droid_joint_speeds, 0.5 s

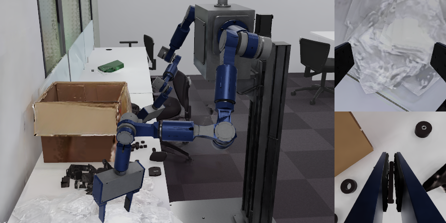R joints -70 57 15 -100 -9 87 117, 396 -387 51, 50 -38 -78, -67 -74 -6, 5. L joints -102 -54 104 -87 -49 80 50, 508 509 127, 15 -22 -96, -85 -53 -1, 86. Torso joints 646. Base. Camera 458 1604 867, -10 -93 -34, -99 11 0

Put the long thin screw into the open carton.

[0.14, -0.04, 0.09, -0.30, 0.57, 0.19, -0.30, 1.00, 0.00, 0.00, 0.00, 0.00, 0.00, 0.00, 0.00, 0.00, 0.000, 0.000, 0.000, 0.002]
